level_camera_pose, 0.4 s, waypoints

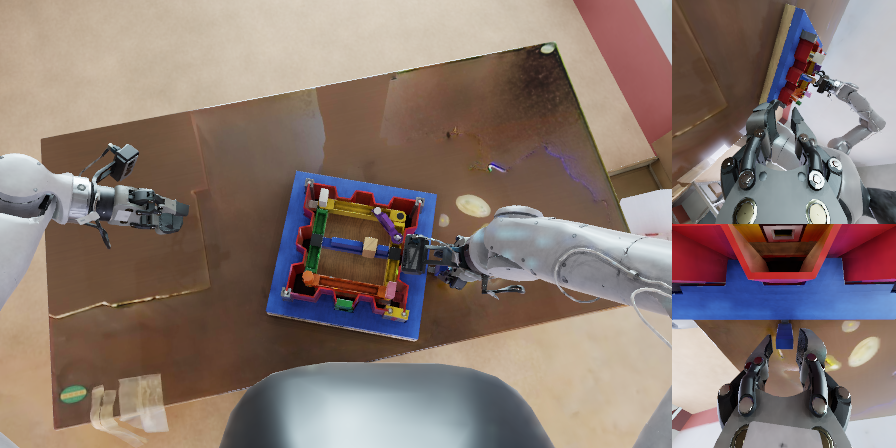R 213 958 192, -25 97 4, 18 0 98, 34. L -277 834 264, 83 56 4, 53 -81 27, 15. Camera 1005, 0 96 28, 100 0 0
R553740298475597504518500598034 L431709316583556504553419527015

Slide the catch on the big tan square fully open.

R555733298474597504517500598035 L431709316583556504553419527016
